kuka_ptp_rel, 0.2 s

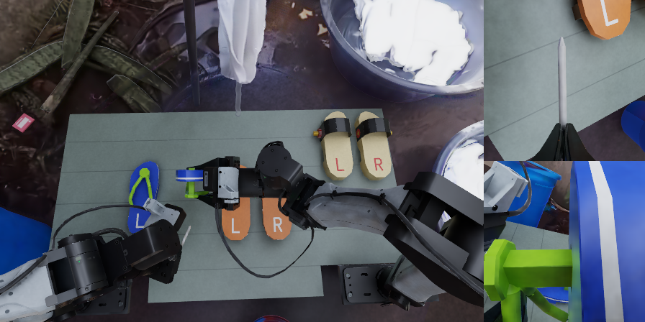R joints 52 106 40 52 -32 -25, 211 80 278, 9 98 -20, 95 -3 30, 49. L joints -68 61 32 -40 3 -51, 76 124 214, 9 -36 -93, -32 -89 32, 4. Camera 55 3 883, 31 -3 -95, -3 -100 2

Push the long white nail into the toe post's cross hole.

R: PTP_REL {A1 -2.70, A2 2.00, A3 0.69, A4 1.45, A5 -7.27, A6 -6.79}
R: GRIP(8.1)
L: PTP_REL {A1 5.30, A2 0.49, A3 1.84, A4 -1.33, A5 6.25, A6 9.38}
L: GRIP(0.0)
